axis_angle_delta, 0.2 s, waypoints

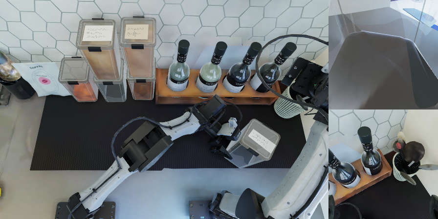R 299 -399 421, 66 -37 -65, -49 -87 0, 98. L 223 -313 49, -58 -76 -30, -81 58 8, 92. Camera 5 -6 881, 41 -4 -91, -1 -100 4

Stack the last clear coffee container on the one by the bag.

right rotation: -0.77 0.06 -0.64 0.1; gripper: 9.8
left position: 0.1 -0.4 2.7; rotation: -0.88 -0.41 -0.24 4.7; gripper: 6.9
